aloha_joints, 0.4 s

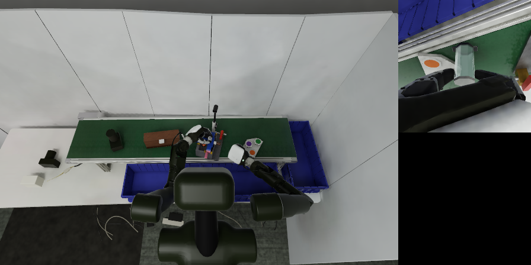R joints -11 -46 40 -17 -101 -8 9, 393 -203 73, 55 -26 -79, 42 91 0, 28, tips -6 122 171, -8 169 176, -15 118 112, -34 121 109, -54 124 107. L joints -23 -6 -1 9 48 9 -41, 462 -38 125, -21 -82 -53, 97 -25 1, 22, tips 5 130 166, 8 173 170, 20 125 109, 38 127 108, 58 129 106. Camera -161 9 1270, 51 2 -86, -1 -100 -2
[-0.407, -0.109, -0.023, 0.156, 0.833, 0.156, -0.720, 0.22, 0.005, 0.130, 0.166, 0.008, 0.173, 0.170, 0.020, 0.125, 0.109, 0.038, 0.127, 0.108, 0.058, 0.129, 0.106, -0.183, -0.797, 0.705, -0.294, -1.760, -0.145, 0.157, 0.27, -0.006, 0.122, 0.171, -0.008, 0.169, 0.176, -0.015, 0.118, 0.112, -0.034, 0.121, 0.109, -0.054, 0.124, 0.107]

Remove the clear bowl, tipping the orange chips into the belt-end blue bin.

[-0.407, -0.109, -0.023, 0.156, 0.833, 0.156, -0.720, 0.01, 0.005, 0.130, 0.166, 0.008, 0.173, 0.170, 0.020, 0.125, 0.109, 0.038, 0.127, 0.108, 0.058, 0.129, 0.106, -0.346, -0.762, 0.710, -0.065, -1.702, -0.182, 0.048, 0.00, -0.006, 0.122, 0.172, -0.008, 0.169, 0.176, -0.015, 0.118, 0.112, -0.034, 0.121, 0.109, -0.054, 0.124, 0.107]
